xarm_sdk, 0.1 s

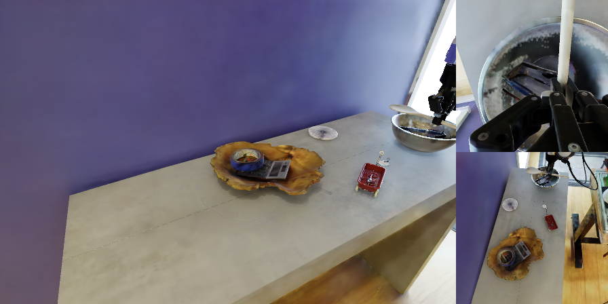R 407 -138 105, -2 -1 -100, 24 97 -1, 9. Camera 136 757 436, 74 -41 -54, -50 -87 -2
arm.set_servo_cartesian([407.0, -137.5, 105.3, -179.4, -0.7, 165.9])
arm.set_gripper_position(86)

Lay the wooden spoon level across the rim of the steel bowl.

arm.set_servo_cartesian([415.6, -142.6, 92.9, -180.1, -0.3, 166.8])
arm.set_gripper_position(0)
